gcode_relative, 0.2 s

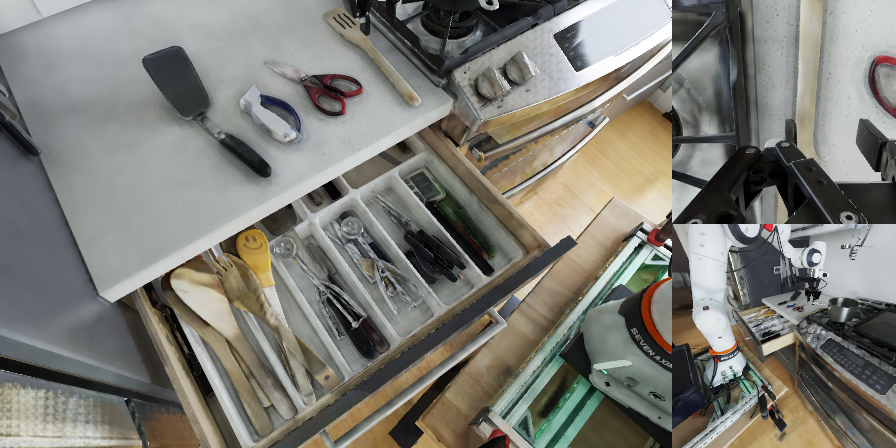R 632 -48 90, -8 0 -100, 17 98 -1, 50. Camera 209 442 591, 33 -31 -89, -68 -73 0

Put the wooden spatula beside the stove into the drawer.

G91 G1 X3.0 Y-6.8 Z-0.2 A0.1 B1.8 C-0.9 S50.6
